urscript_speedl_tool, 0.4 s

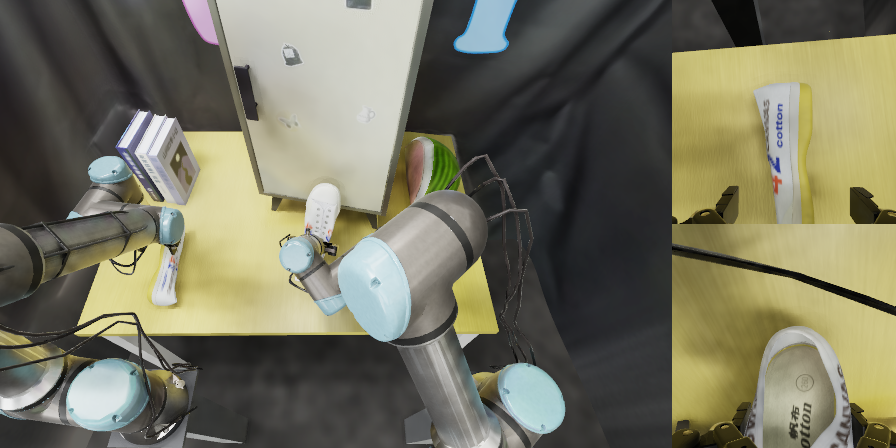R -49 972 548, 10 82 57, -98 -2 21, 77. L -489 919 492, -2 99 -10, -100 -1 9, 87. Camera 1053, 1 84 54, 100 -1 0

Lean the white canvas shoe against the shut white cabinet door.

speedl(in_tool([-0.002, -0.001, 0.009, 0.00, 0.00, 0.00]), a=5) # right
rq_move(149) # right
speedl(in_tool([0.000, 0.000, 0.000, 0.00, 0.00, 0.00]), a=5) # left
rq_move(0) # left
